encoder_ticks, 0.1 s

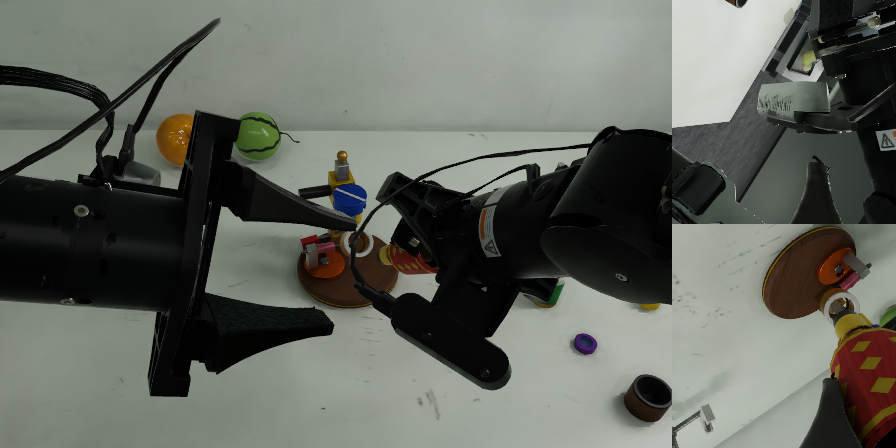R joints 41 90 -66 -26 32 -96, 353 -55 197, 64 25 -72, 23 83 50, 40. L joints -19 70 -54 -72 56 -26, 234 32 296, 20 -91 -36, 51 -22 83, 52. Camera 18 28 527, 74 -2 -67, -1 -100 1
2516,3077,1295,1749,2415,952,40,1829,2847,1433,1224,2681,1757,52

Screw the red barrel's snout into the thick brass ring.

2524,3157,1223,1693,2440,937,0,1829,2847,1433,1224,2681,1757,52
